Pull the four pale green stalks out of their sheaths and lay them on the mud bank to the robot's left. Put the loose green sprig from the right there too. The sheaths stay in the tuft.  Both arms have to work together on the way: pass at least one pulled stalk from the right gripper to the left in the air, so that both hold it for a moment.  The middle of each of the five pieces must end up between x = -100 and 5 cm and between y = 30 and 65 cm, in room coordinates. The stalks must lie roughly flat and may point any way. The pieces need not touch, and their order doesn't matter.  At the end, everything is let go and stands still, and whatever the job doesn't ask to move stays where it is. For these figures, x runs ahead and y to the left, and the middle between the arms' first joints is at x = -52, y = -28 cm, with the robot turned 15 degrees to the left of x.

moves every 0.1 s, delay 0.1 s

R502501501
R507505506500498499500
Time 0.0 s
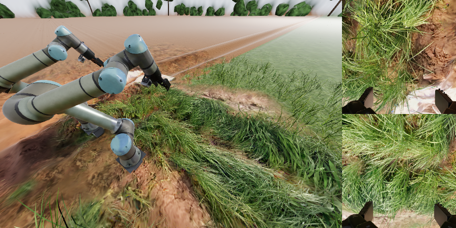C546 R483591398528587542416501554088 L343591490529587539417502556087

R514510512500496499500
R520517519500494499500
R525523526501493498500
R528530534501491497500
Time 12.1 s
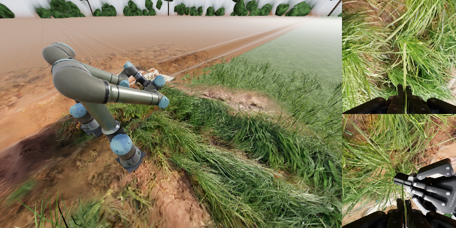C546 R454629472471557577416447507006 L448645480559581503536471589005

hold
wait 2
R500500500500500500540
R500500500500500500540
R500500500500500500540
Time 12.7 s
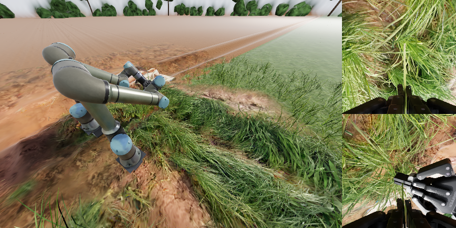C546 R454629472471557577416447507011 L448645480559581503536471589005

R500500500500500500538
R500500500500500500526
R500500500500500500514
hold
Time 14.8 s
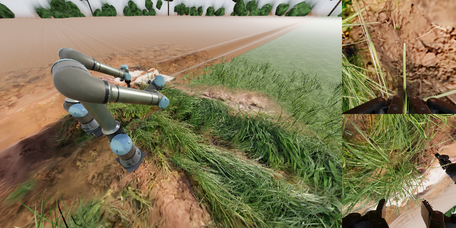C546 R454629472471556577416447507055 L345693557486599503472493596005

L404524504491486511495
L407521497490487510495
L393524494489486512495
L435514493493491507495
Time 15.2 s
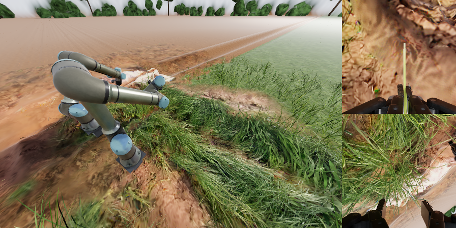C546 R454629472471556577416447507055 L305703559471595486453499588005

L473506496497496503495
L494501500
hold
hold
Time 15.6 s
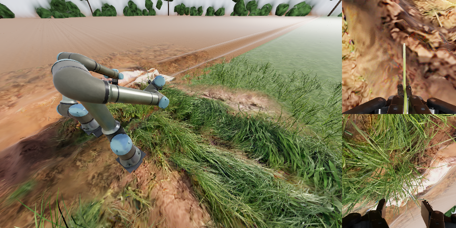C546 R454629472471557577416447507055 L293705558468593480448501586005

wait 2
L500506500500500501495
L499512500499500502495
L499516500498500503495
L499515500498500503495
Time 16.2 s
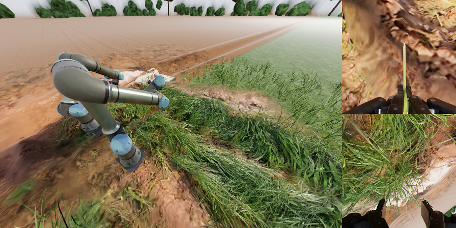C546 R454629472471557577416447507055 L293708558467592480448500586005

L500513500499500503495
L500511500499500503495
L500510500
L500507500
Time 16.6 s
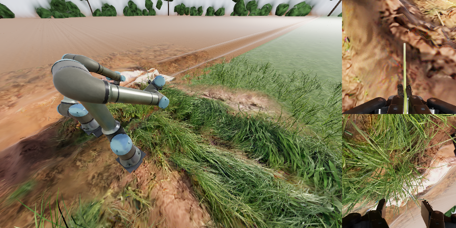C546 R454629472471557577416447507055 L293712558463590478448500586005

L500507500
L500507499
L500505499
L500503499499500500514
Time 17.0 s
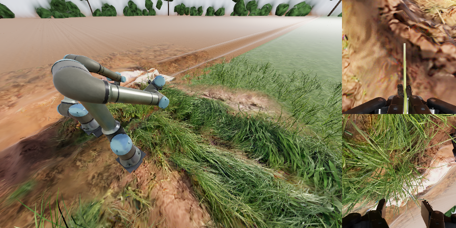C546 R454629472471557577416447507055 L293715558463590478448500586005

L500501499499500500511
L500501500499500500511
hold
L500494500
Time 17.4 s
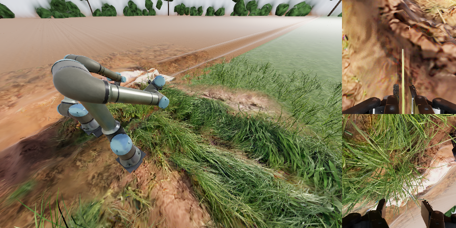C546 R454629472471557577416447507055 L293715558463590477448500586016

L500488499
L500488500
L500488501501500500534
L500486501501500500534
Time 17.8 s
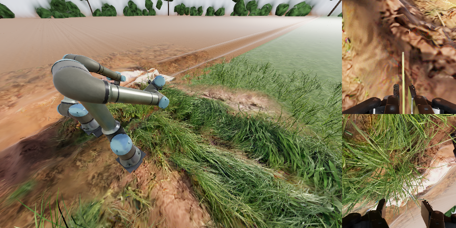C546 R454629472471557577416447507055 L293713558462590477448501586015

L500488501501500500533
L500494500500500500520
L500498501500500500507
hold
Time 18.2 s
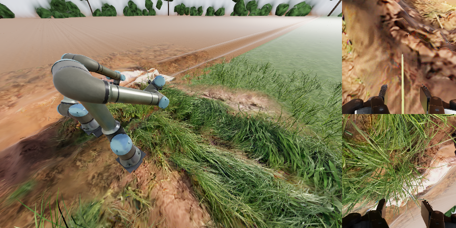C546 R454629472471557577416447507055 L293709558463590477448500586049

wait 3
R507503499500501499500
R526511494499503497500
R554524485496507493500
R582537473493511490500
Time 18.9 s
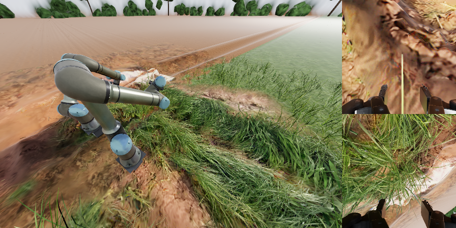C546 R460631471475558577414449510055 L293709558463590477448500586049

R604548458491514488500
R621558439489515487500
R630565417485516486500
R583543440489511491500
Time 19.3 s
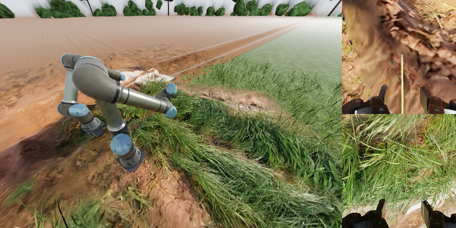C546 R499649453498569572411465530055 L293709558463590477448500586049

R580545425488511492500
R588556398484513492500
R577549409486511493500
R564548399485511495500
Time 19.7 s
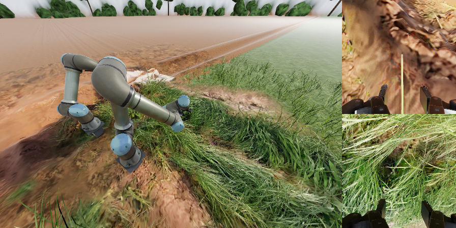C546 R532668421517581557415483549055 L293709558463590477448500586049

R561555373482512496500
R551548388484510498500
R533546386484509500500
R523550366482509502500
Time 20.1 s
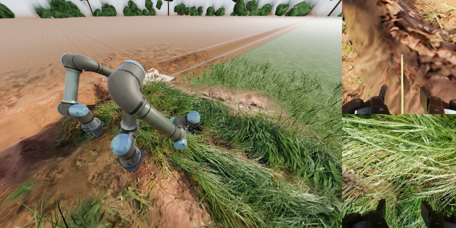C546 R551685382526589537421498562055 L293709558463590477448500586049

R519543383485509502500
R503539389486507504500
R490542379485508506500
R490536394487507506500
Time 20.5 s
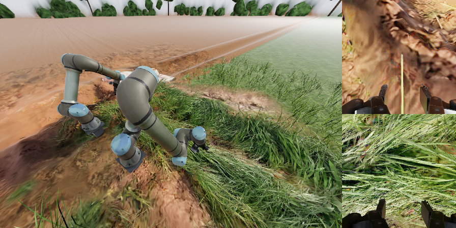C546 R556701339526595516428508569055 L293709558463590477448500586049

R479532409490506507500
R471531408490505508500
R459538386488507510500
R459529413491505510500
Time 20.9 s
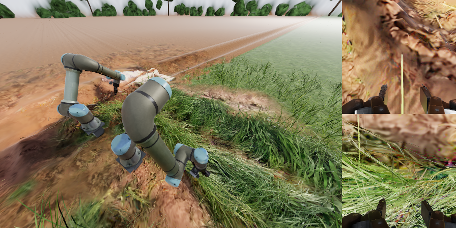C546 R548714299517599499433513573055 L293709558463590477448500586049

R466521438494504508500
R477513463497502505500
R490506484
R497502497
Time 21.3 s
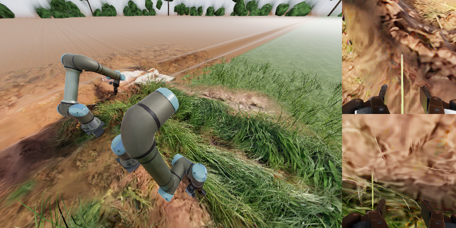C546 R537721278508599491435512575055 L293709558463590477448500586049

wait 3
L503500500
L510500503503500501500
L522500506506499501500
L534501509510498502500
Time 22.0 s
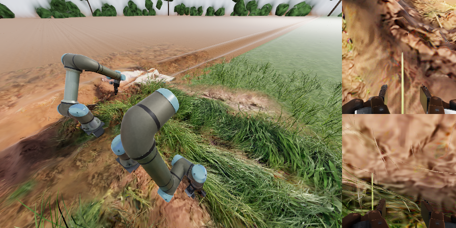C546 R536722277508599491435512575055 L294709558462590478448499586049

L545501510512497502500
L556500511515496501500
L567498510517495500500
L576496508519494498500
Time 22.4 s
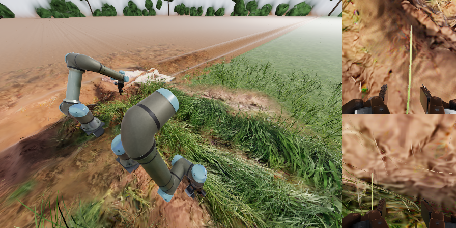C546 R536722278508599491435512575055 L313709563461592493445483582049

L584495504521494497500
L591493500522493494500
L597491494523492492500
L601489488522492489500
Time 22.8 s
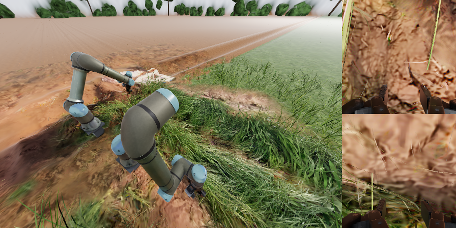C546 R536722278508599491435512575055 L344707564466593515437466570049

L603487480522492486500
L604485472521491483500
L603483464519491480500
L601481456517491478500
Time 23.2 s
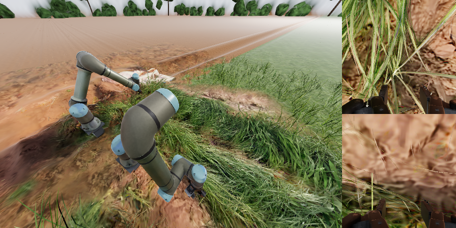C546 R536722278508599491435512575055 L382701557480591538423462551049

L597480450515492477500
L591478445512492476500
L583478441510493475500
L576478438507493474500
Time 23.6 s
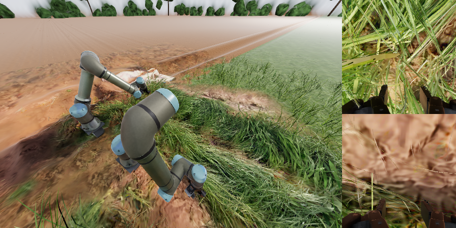C546 R536722278508599491435512575055 L418693538502585553409480536049

L568479437505494475500
L559479439502495476500
L550480442501496478500
L541482447499496480500
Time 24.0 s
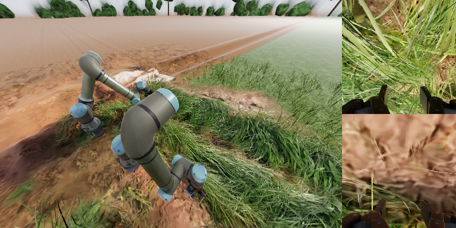C546 R536722278508599491435512575055 L442685516524577559405508529049

L533485454499497484500
L525488462498498487500
L518492471499499490500
L510495482499499494500
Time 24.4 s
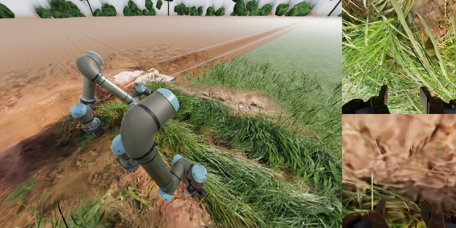C546 R536722278508599491435512575055 L454679500537572559407528525049

L504499492
L501501498
L500501499
hold
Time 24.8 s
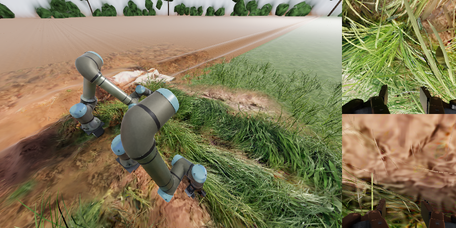C546 R536722278508599491435512575055 L456678497539571559408531524049

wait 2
L502506502500500500480
L504511505500500500480
L506514508500500500481
L505514508
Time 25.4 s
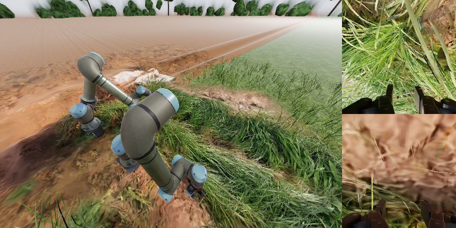C546 R536722278508599491435512575055 L456680497539571559408531524033

L505514508
L505515508
L505512507
L505512507
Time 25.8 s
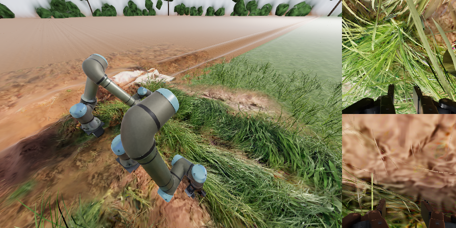C546 R536722278508599491435512575055 L459685500539571559408531524030

L505513507
L506515508
L505515508
L505514508
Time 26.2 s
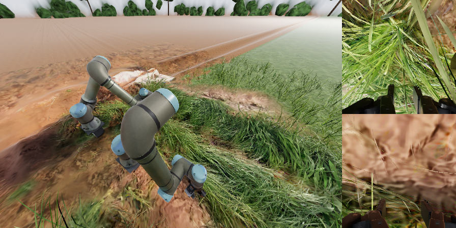C546 R536722278508599491435512575055 L460690503539571559408531524030

L505514508
L505512507
L504511505
L503509504
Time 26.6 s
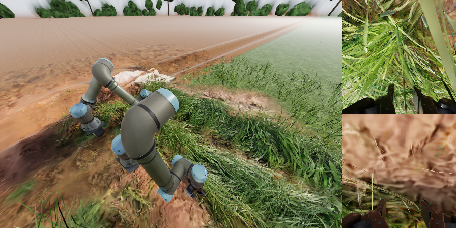C546 R536722278508599491435512575055 L462694505539571559408531524030

L502506503500500500470
L501504502500500500470
L501502501500500500470
L500501501500500500486
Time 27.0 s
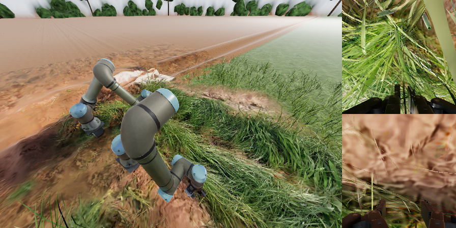C546 R536722278508599491435512575055 L463696506540570559408531524010

L500501501500500500493
L499501500500500500495
L498496501500500500495
L496490502500500500495
L497490502
